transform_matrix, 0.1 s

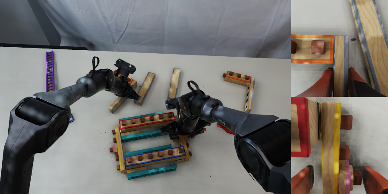R 328 -125 23, 2 -2 -100, 25 -97 2, 56. L 509 82 21, 43 -27 -86, -53 -85 0, 15. Camera -7 -9 758, 55 3 -83, 5 -100 0
right matrix: 0.968 0.251 0.016 0.328 0.252 -0.968 -0.017 -0.125 0.011 0.020 -1.000 0.023; gripper: 0.056
left matrix: 0.730 -0.531 0.431 0.509 -0.458 -0.847 -0.268 0.082 0.508 -0.002 -0.862 0.021; gripper: 0.015

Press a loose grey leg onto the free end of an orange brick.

right matrix: 0.970 0.243 0.029 0.332 0.243 -0.970 -0.019 -0.125 0.024 0.025 -0.999 0.057; gripper: 0.057
left matrix: 0.734 -0.529 0.426 0.510 -0.457 -0.848 -0.267 0.082 0.502 0.001 -0.865 0.035; gripper: 0.000
